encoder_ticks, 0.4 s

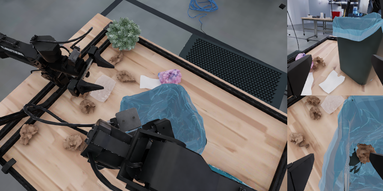R joints 14 122 130 -73 19 44, -50 36 236, 24 47 -85, 82 -56 -8, 79. L joints 14 0 1 0 -4 -3, 65 225 183, 29 -96 -2, -95 -29 5, 80. Camera -110 -60 710, 33 25 -91, 57 -82 -1
2204,3431,3530,1223,2267,2546,79,2206,2051,2058,2043,2005,2011,80

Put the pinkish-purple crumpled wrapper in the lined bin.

2207,3400,3534,1237,2274,2546,79,2206,2051,2058,2043,2005,2011,80
